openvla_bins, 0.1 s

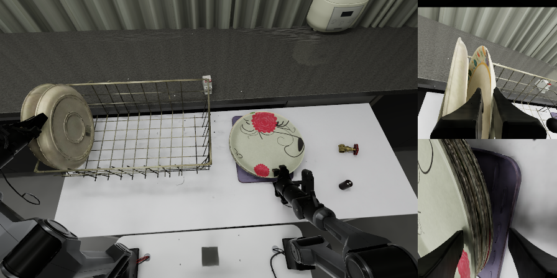R 263 149 851, -9 -22 97, 13 97 23, 51. L -494 -59 634, 20 -67 72, 92 -12 -37, 12. Camera 865, 0 -47 -88

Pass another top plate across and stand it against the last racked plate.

128 128 125 134 127 129 101 124 127 126 127 126 127 28
